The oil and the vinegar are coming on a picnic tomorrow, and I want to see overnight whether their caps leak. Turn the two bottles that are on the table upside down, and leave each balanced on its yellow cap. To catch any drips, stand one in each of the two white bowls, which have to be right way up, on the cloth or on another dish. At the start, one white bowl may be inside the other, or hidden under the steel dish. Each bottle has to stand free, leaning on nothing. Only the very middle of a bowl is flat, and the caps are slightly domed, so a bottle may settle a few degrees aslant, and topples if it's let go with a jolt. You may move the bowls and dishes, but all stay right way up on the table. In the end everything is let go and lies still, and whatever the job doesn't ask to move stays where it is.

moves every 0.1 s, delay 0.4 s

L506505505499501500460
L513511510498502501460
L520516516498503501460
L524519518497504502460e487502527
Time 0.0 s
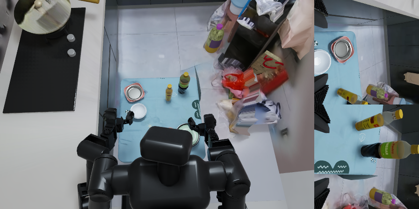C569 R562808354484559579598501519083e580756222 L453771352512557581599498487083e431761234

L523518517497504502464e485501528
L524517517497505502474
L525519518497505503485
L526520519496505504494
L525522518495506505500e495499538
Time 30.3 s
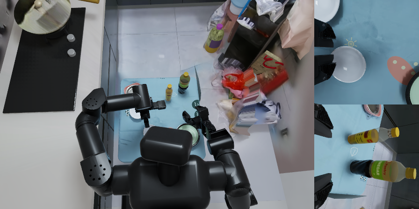C569 R549812367465555576591502540069e591760238 L482822345504598480519479404014e428714324

R486503516502492500500 L481481503
R488503515501493500500 L481481503
R484504517501491500500 L477477500
R482502521502490500500 L472473503
R488502514501493499500 L481481502
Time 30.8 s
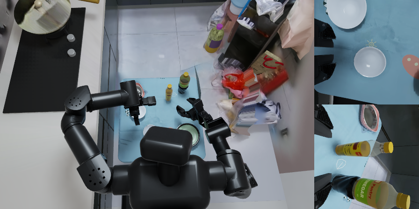C569 R538814379449551569581501559069e595762256 L468809346504598479518479404014e415702321

R493502510500495499500 L482482501
R493502508500495500500 L482481499501499500500
R494501508500496500500 L481481502
R496501506500497500500 L485484500
R496500504 L488487500
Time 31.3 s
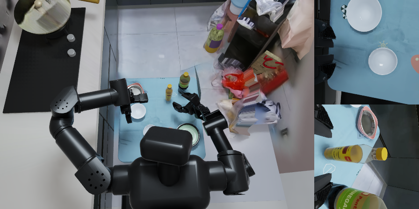C569 R531815386440550562572501569069e595762267 L458800344504598479518478404014e407694316

R497501502 L494492501
R498501501 L495493501
L494493500501499500500
L494493500
L494494500
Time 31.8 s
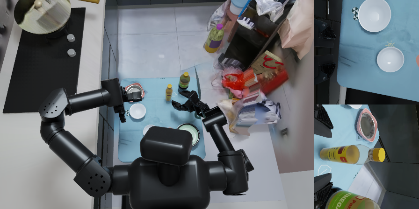C569 R529815388437550559569501572069e594762271 L451793344504598480519479404014e401690311

L495494500
L494494500
L495493500
L497495500
L499498500
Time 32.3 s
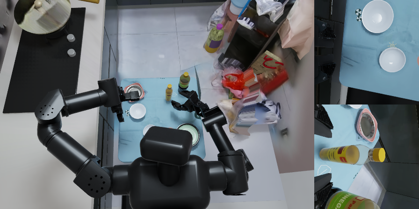C569 R529816389437550559569501572069e594762271 L449791344504598481520480404014e399688309

hold
hold
hold
R493505506501499499500
R486511512
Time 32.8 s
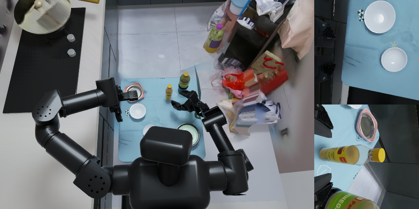C569 R529816389437550559569501573069e593762272 L447789344504598481520480404014e398687308

R483513515
R487513514
R490510512
R492508509
R495506507
R497505506e501497510
R497504506e503496510
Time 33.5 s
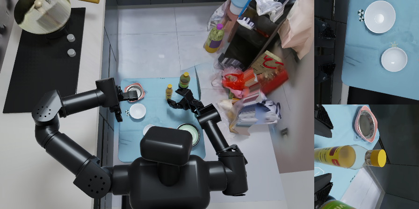C569 R522820394436550559568500573069e588762278 L447789344504598481520480404014e398687308

R497504505
R496504505
R496504505
R497503504
R500502503500501500460
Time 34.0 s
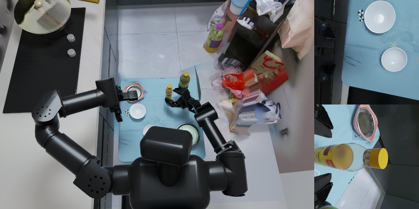C569 R519823397437550559568499574069e586762282 L447789344504598481520480404014e398687308

R501501501500501500460e504498503
R501500501500500500460e504498503
R501500500500500500460
R501500501500500500461
R501500500500500500461
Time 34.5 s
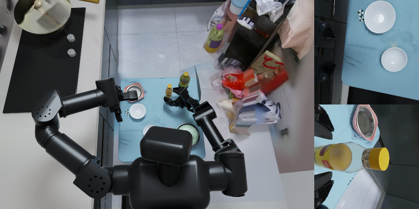C569 R517824398437550559568500573054e584761284 L447789344504598481520480404014e398687308

R501501500500500500461
hold
hold
hold
hold
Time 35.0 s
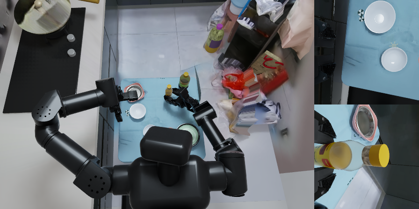C569 R517824398436550559568500573041e585761285 L447789344504598481520480404014e398687308

R501494500
R500488499500499499490
R498481498502496496490
R496477497503492493490
R493482495503489490490
R494485496503487488490
R496491494502486487490
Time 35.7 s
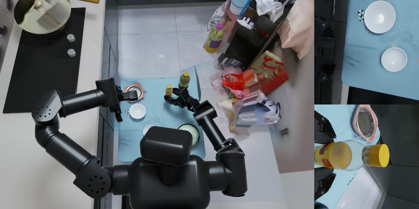C569 R518822398437552558566498575041e587760286 L447789344504598481520480404014e398687308

R499494495502487486490
R500497495502488485490
R500498495501488485490
R502500495500489485490
R504501496500489484490
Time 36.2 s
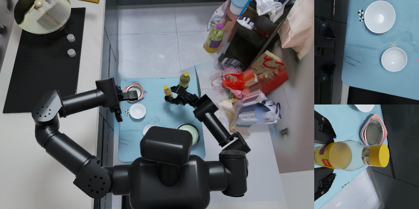C569 R517818395438563547549484586041e593756290 L447789344504598481520480404014e398687308

R504502494500489484490
R504502494500489484490
R505503493500490484490
R506504493499490483490
R506505491499490483490
